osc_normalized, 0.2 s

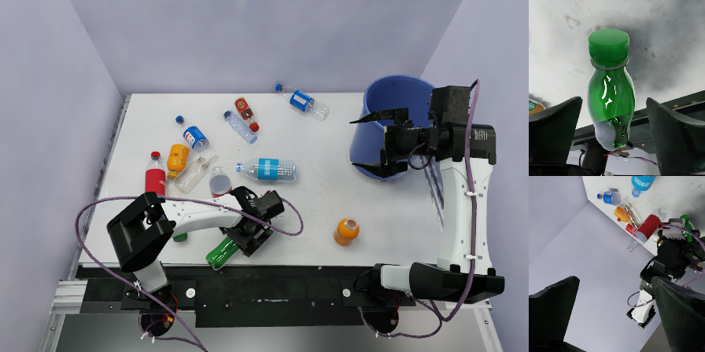R 261 -201 362, 50 56 -66, -76 -8 -65, 91. L 148 97 31, 18 8 -98, -69 -70 -18, 78. Camera -174 15 951, 51 0 -86, -1 -100 0

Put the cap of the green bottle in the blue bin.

[0.002, 0.000, 0.003, 0.000, 0.000, 0.000, -1.00, 0.000, 0.000, 0.000, 0.000, 0.000, 0.000, -0.72]
